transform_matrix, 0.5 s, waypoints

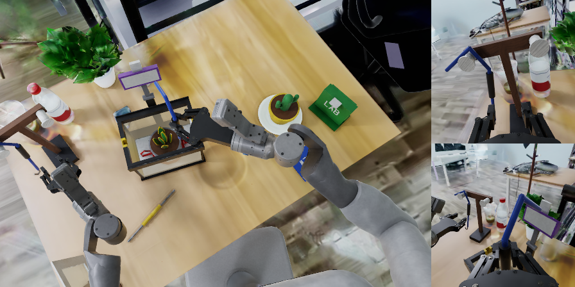R 458 122 367, 49 86 -13, 87 -48 7, 16. L 461 475 202, 80 59 -14, 56 -81 -19, 39. Camera 177 83 1025, 31 -6 -95, -18 -98 0
right matrix: 0.004 0.874 0.486 0.458 0.146 -0.481 0.864 0.122 0.989 0.067 -0.130 0.367; gripper: 0.016
left matrix: 0.228 0.560 0.796 0.461 -0.070 -0.806 0.587 0.475 0.971 -0.190 -0.144 0.202; gripper: 0.039

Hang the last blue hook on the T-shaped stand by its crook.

right matrix: -0.054 0.962 0.266 0.412 0.131 -0.258 0.957 0.128 0.990 0.087 -0.112 0.396; gripper: 0.000
left matrix: 0.169 0.327 0.930 0.428 -0.117 -0.930 0.349 0.425 0.979 -0.168 -0.119 0.203; gripper: 0.040
